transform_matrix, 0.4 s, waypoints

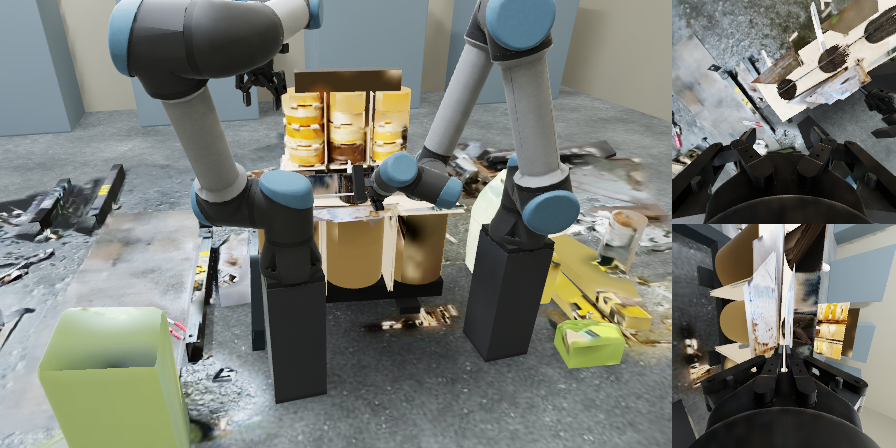R 189 47 90, 81 -5 -58, 58 -5 81, 3. L 331 321 316, 2 0 -100, -64 -77 -1, 85. Camera -962 444 653, 85 -22 -48, -25 -97 0
right matrix: 0.073 0.578 0.813 0.189 0.997 -0.050 -0.054 0.047 0.009 0.815 -0.580 0.090; gripper: 0.003
left matrix: 0.768 -0.640 0.017 0.331 -0.640 -0.768 0.002 0.321 0.012 -0.013 -1.000 0.316; gripper: 0.085

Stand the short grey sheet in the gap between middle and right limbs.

right matrix: 0.121 0.936 0.330 0.260 0.993 -0.118 -0.030 -0.058 0.010 0.331 -0.944 0.170; gripper: 0.000
